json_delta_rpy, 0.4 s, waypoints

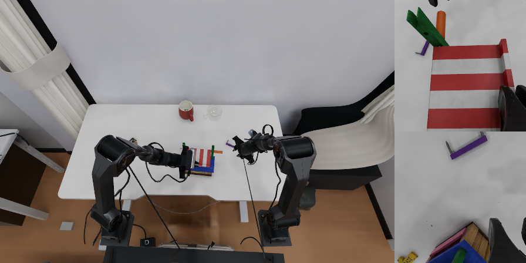R 336 -203 129, 27 27 -93, -73 -57 -37, 24. L 257 -1 156, 12 -72 -69, -96 9 -26, 5. Camera -135 -16 1090, 52 1 -85, 1 -100 -1

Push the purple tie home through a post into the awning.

{"right": {"position": {"x": 3.4, "y": -8.5, "z": -9.8}, "rotation": {"roll": 10.6, "pitch": 13.5, "yaw": -22.5}, "grip": 0.23}, "left": {"position": {"x": -0.1, "y": 0.1, "z": 0.0}, "grip": 0.00}}
